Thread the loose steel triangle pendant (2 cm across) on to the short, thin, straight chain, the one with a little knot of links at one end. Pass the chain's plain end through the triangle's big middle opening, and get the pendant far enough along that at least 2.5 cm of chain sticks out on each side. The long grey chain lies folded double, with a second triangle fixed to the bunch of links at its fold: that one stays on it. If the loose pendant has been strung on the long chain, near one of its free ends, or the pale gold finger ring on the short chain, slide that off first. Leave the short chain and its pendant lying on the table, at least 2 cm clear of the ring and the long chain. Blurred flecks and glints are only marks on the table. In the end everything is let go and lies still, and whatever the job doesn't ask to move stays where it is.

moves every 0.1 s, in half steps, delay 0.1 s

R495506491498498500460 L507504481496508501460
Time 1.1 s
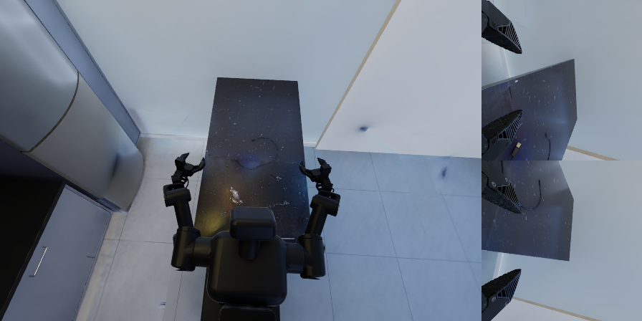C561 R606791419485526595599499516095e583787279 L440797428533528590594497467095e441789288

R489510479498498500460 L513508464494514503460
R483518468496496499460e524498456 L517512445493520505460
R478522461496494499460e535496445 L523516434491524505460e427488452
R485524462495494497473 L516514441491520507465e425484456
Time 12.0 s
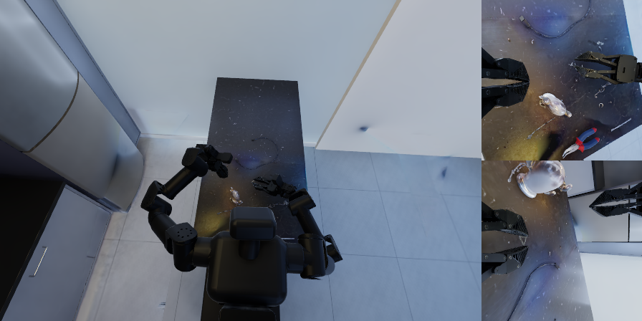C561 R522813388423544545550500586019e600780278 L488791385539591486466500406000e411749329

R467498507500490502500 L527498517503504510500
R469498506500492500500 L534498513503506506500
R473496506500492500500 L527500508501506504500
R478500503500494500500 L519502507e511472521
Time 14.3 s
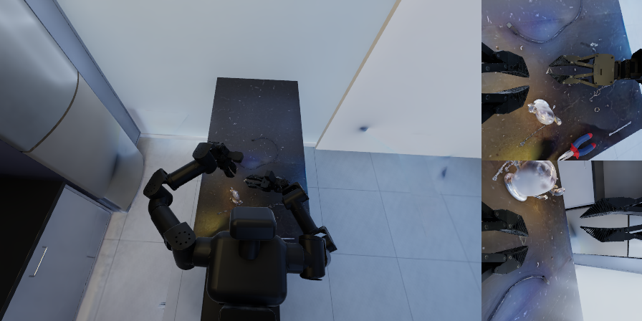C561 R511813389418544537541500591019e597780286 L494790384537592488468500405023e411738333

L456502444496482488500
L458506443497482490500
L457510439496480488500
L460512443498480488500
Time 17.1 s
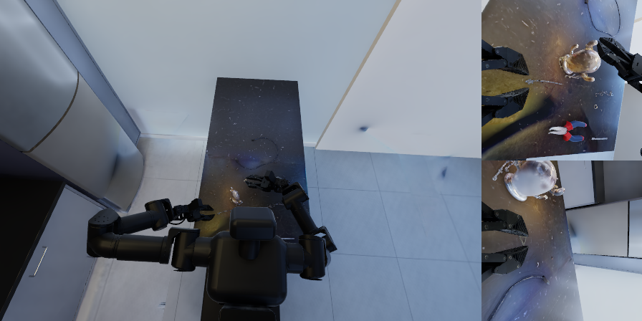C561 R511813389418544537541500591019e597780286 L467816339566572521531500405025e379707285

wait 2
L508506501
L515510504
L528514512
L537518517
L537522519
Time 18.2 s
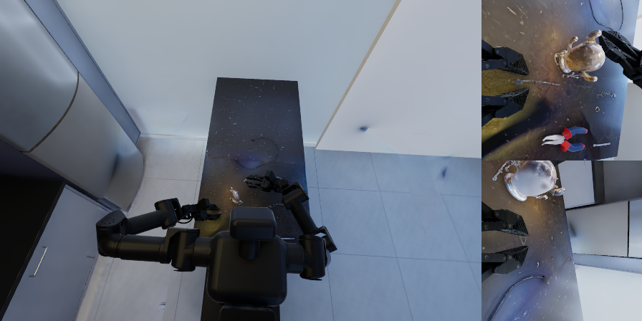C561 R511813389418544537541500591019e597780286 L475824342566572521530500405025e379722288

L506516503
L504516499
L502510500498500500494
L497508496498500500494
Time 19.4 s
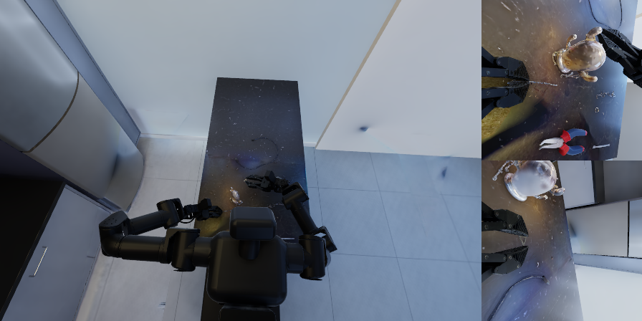C561 R511813389418544537541500591019e597780286 L477825343568571521529500404001e380725288

L492510497
L492510497
L492510497
L492506497
L492502497
L492494497
L494488497
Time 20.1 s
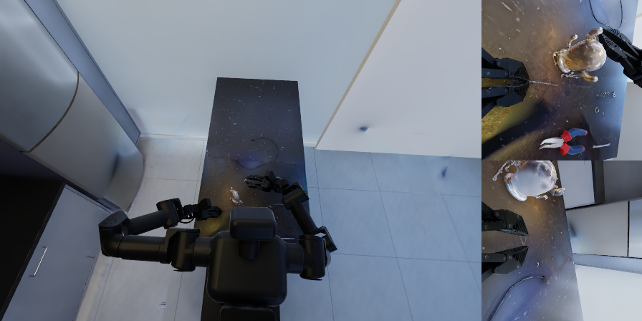C561 R511813389418544537541500591019e597780286 L476825342567571520530500404001e380724288

L498488500
L503492504
L503496504
L503496504
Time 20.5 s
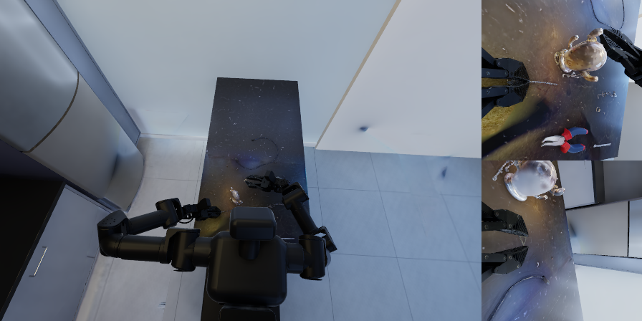C561 R511813389418544537541500591019e597780286 L476824342566572520530500405001e379723288

L503494504
L503494504
L502496502
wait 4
L498488502
L498478502
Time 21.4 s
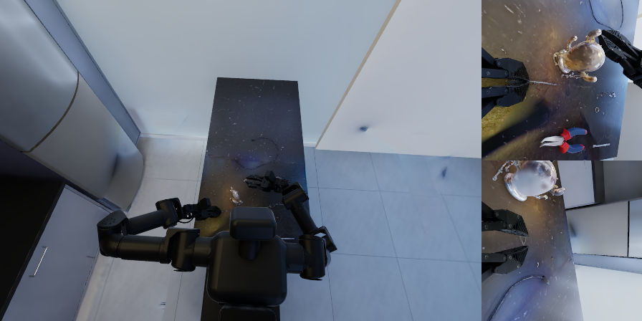C561 R511813389418544537541500591019e597780286 L476823342567572520530499405001e379721288

L495458507501506504500
L491444509499510506500
L486424532499518510500
L482412545500524514500
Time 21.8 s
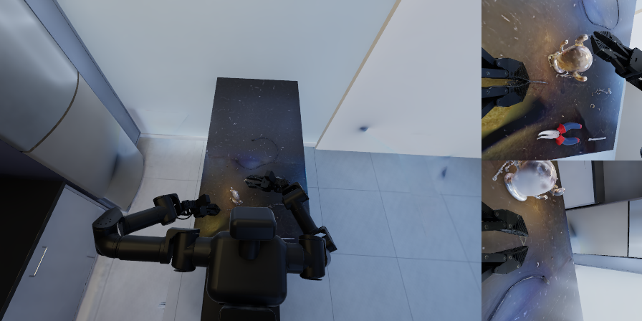C561 R511813389418544537541500591019e597780286 L474813343565575512522497402001e379717288

L481426567504522514500
L484450575504518512500
L488464572503514510500
L494468574503514508500
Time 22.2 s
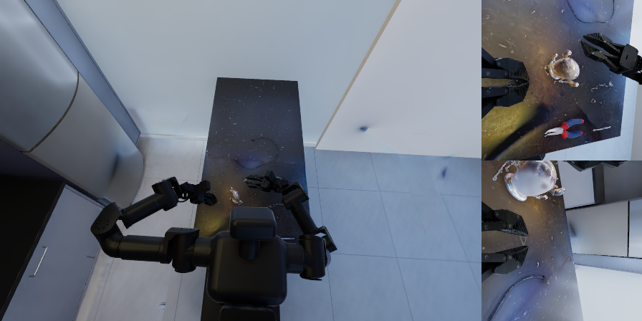C561 R511813389418544537541500591019e597780286 L470802355559581503507499400001e381722293

L498472575503516508500
L502474574503516508500
L512474571501516508500
L522478570501516508500
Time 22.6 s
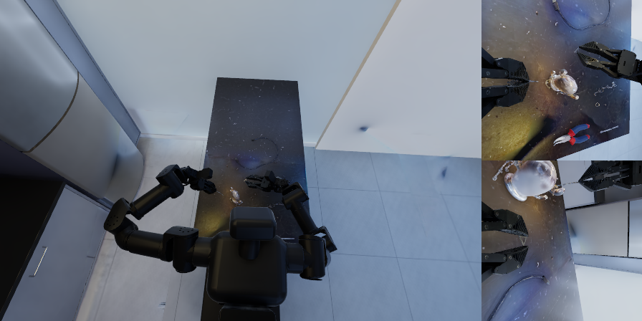C561 R511813389418544537541500591019e597780286 L470797368552585496494499400001e387735304

L525478567503514508500e552544571
L536482558501514510500e557534573
L552488551501516508500
L555488545503518508500
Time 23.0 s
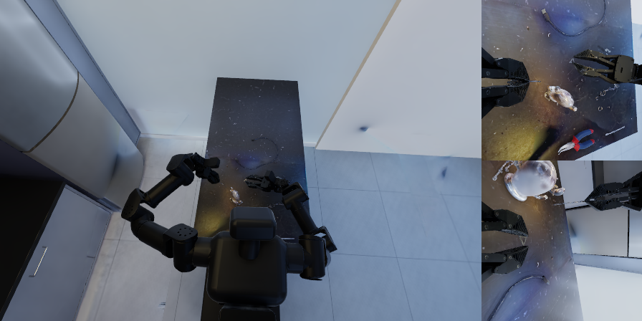C561 R511813389418544537541500591019e597780286 L477793380546588491482500402001e398742318

L556490541503518510500
L562492536501518510500
L559496530501516508500
L535498519503508506500
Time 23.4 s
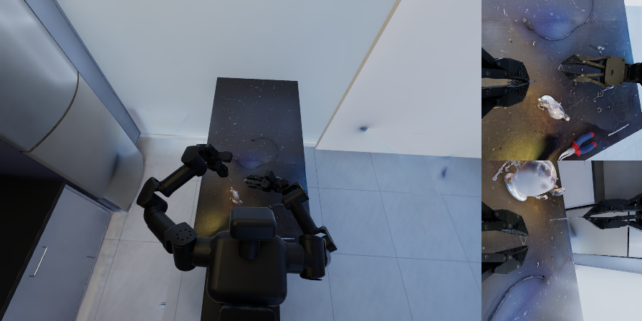C561 R511813389418544537541500591019e597780286 L488791387539591488470500405001e409742330

L528500514501506506500e524478529
L528500514501508506500e526474529
L529498516503508506500
L522500513503506504500
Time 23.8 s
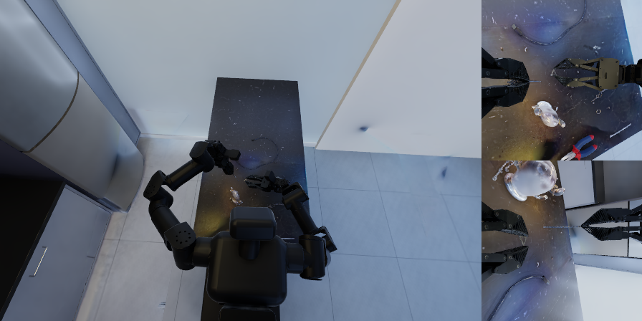C561 R511813389418544537541500591019e597780286 L494791390535593487465500406001e415740336

L517502510501506504500
L513502508
L513502506501504504500e510478515
L511502507e510476513
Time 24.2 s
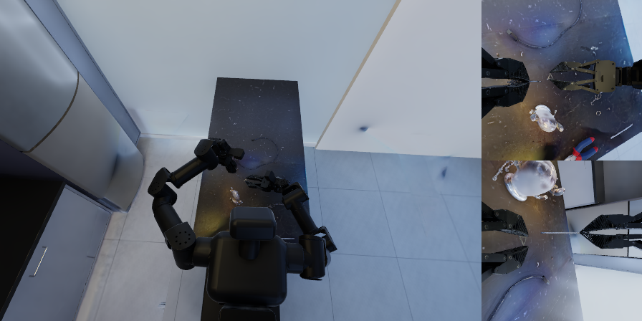C561 R511813389418544537541500591019e597780286 L498791391533593486462500408001e419738339

L509500509503504504500
L511500507
L506502503
L500504502
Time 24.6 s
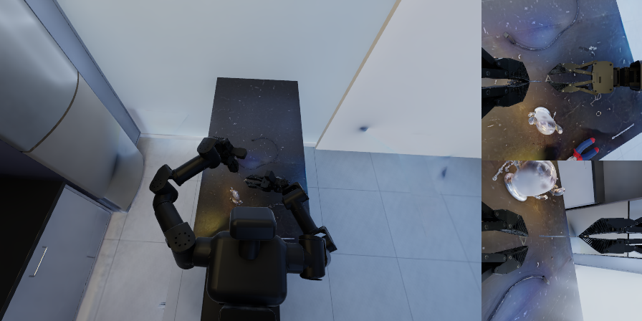C561 R511813389418544537541500591019e597780286 L500790393532594487460501408001e420736341

L498504500
L498504500
L498504500
L498504500
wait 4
L508502499
L516504498
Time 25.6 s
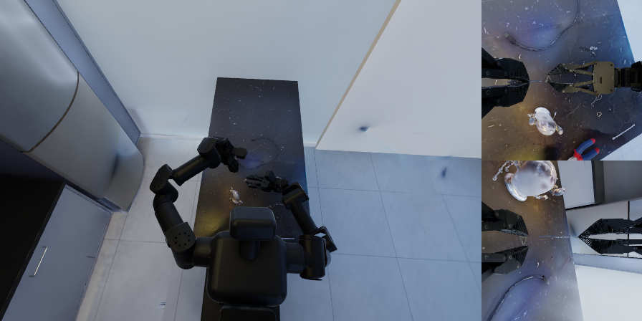C561 R511813389418544537541500591019e597780286 L500791393532594486460500408001e421736341

L524508497
L526510496
L522510495
L516512496e509490507
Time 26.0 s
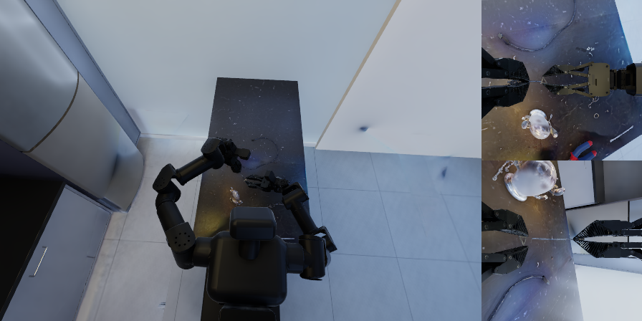C561 R511813389418544537541500591019e597780286 L504792392532594487460501408001e423736342

L508512499e503488506
L500508502
L500506502
L502508500
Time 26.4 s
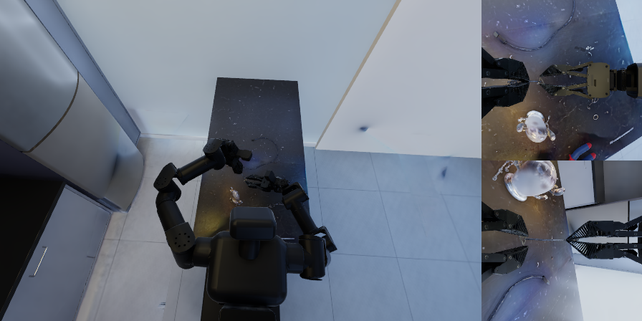C561 R511813389418544537541500591019e597780286 L505794392532594487460500408001e424735342

L504512497
L505516495
L506516497
L504516497
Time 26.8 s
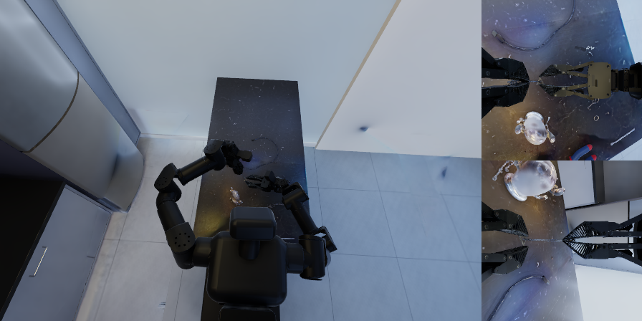C561 R511813389418544537541500591019e597780286 L506796392532594487460500408001e424736342

L504514497
L504514497
L504516497
L504516497
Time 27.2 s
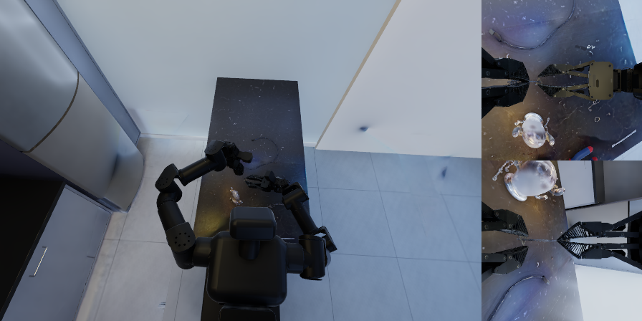C561 R511813389418544537541500591019e597780286 L507799391532594487460501408001e425737342

L502510498
L502504498
hold
hold
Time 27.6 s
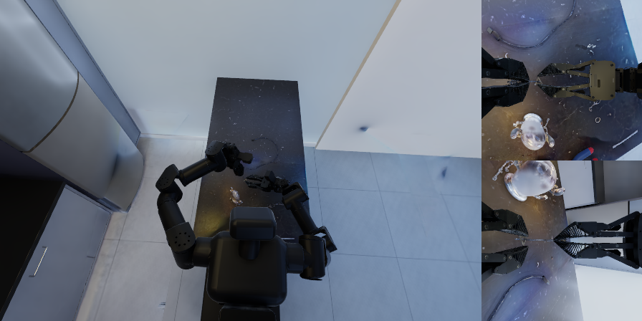C561 R511813389418544537541500591019e597780286 L507800391532594486460500408001e425738342

L504510497
L506518497498500502500
L505524495
L506522497
R496500503 L500526498497500494500
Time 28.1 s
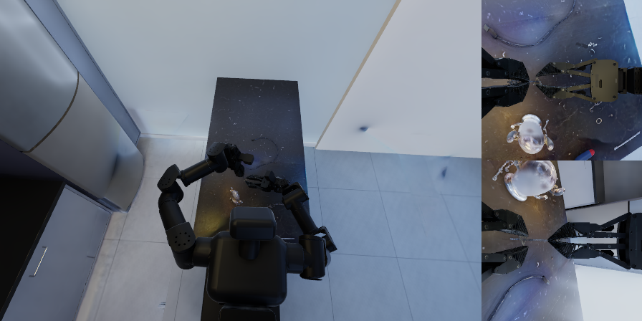C561 R511813389418544537541500591019e596781286 L508803391531594486460499408001e426739342

R491502505 L498528500497500490500
R485508506 L484530504492498487500
R481512507 L479526507492500485500
R481514507 L473528512492498485500
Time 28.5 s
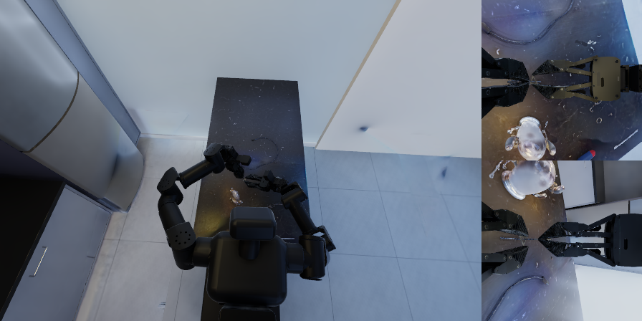C561 R509814390418544537541500591019e595781287 L506809391538591482459500409001e425743340

R481516509 L477528511492498483500
R481520509 L481530509491498479500
R481520507 L477530509489496479500
R485520506 L477530509489496479500
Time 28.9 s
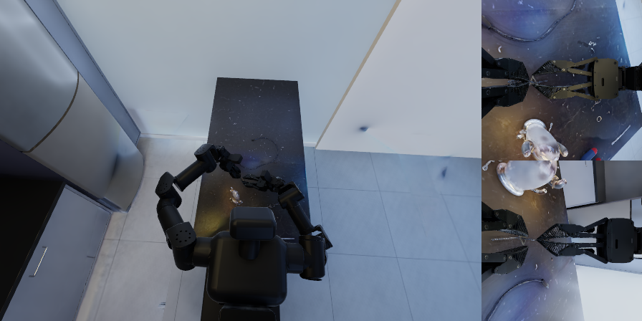C561 R505818392418544537541500591019e592782289 L502814393551583477459500409001e423747337

R487520506 L483528506489498479500
R488520504 L486528504489498481500
R490522503 L489528506491498481500
R494514503500500500517 L493518505494498489500
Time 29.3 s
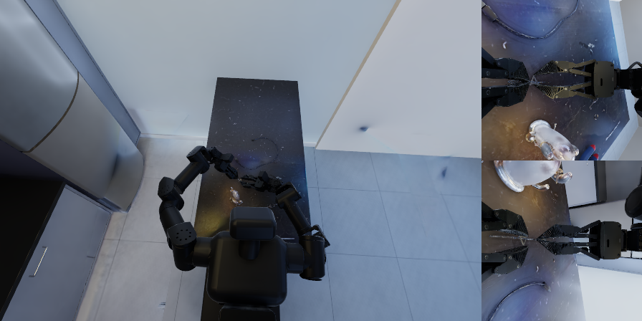C561 R503822393418544537541500591019e590782290 L500820394562573472459500409001e425751336

R498504500500500500517e505496507 L496508503
R500498500500500500513e509496505 L502496502
R504502499500498500505 L502496500
L502496500
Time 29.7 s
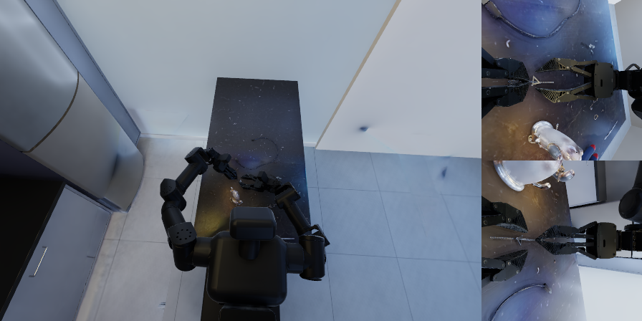C561 R503822393418544536540500591034e590782291 L499821394563572471459499409001e427752336

L502496502
hold
hold
R508492497 L500510500
R515482494 L498520500
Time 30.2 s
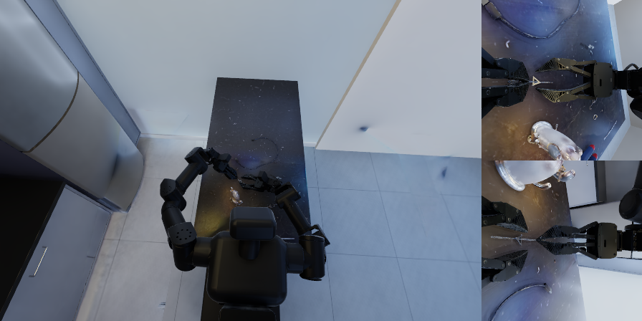C561 R503822393418544536540500592035e591782291 L499821395563572472459499409001e428752336

R523474491 L496526501
R527472488 L496526501
R519482491 L498518500500500500526
R507496495 L500510498500500502526
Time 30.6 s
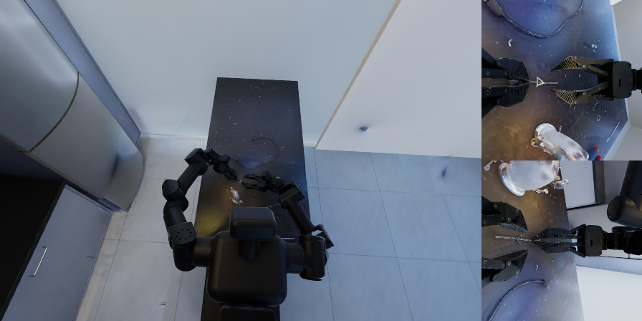C561 R507817391418544536540500592035e594781289 L499825395564572471459500409004e430753337

R501502496 L500506498500500502521
L500504498500500500509
L498504498
hold
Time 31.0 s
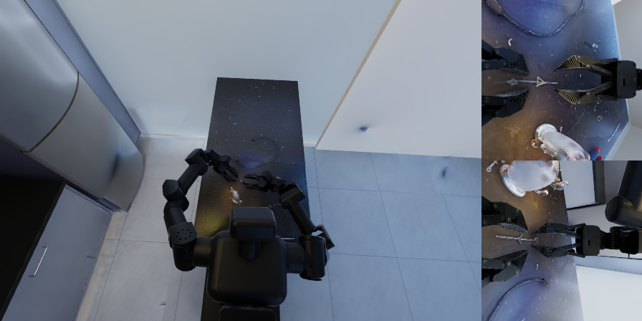C561 R507817391418544536540500592035e594781289 L499825395563572472460499409025e430753337

hold
hold
R506492497 L492486503
R513482494 L485472506
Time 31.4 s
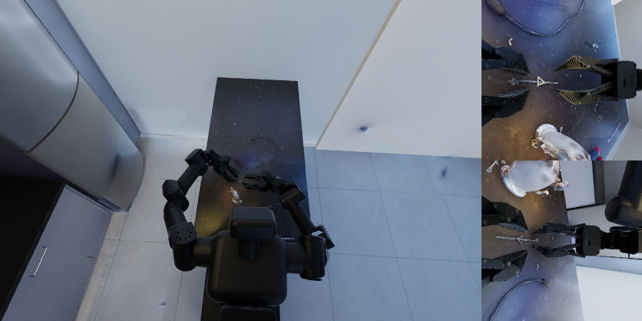C561 R508817391418544536540500592035e595780288 L498825395563572471460499408025e429753336

R523466491 L474448514
R531458488 L467428521
R535452487 L463420523
R535454487 L465420523
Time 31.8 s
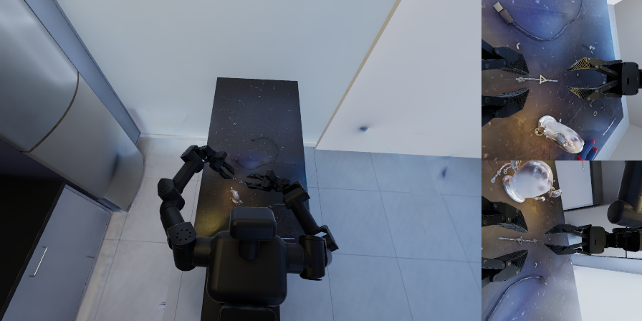C561 R513809388417544536540501592035e599779287 L491814397563572471460498408025e424749337

R521472493 L480450515
R508492499 L495478509
L502494502
L502496502
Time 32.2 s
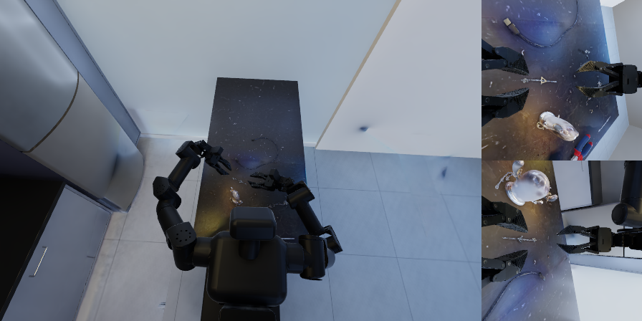C561 R516805387418544536540500592035e602778285 L489808399563572472460499408025e422746337

L502496502
L502496502
L502496502
hold
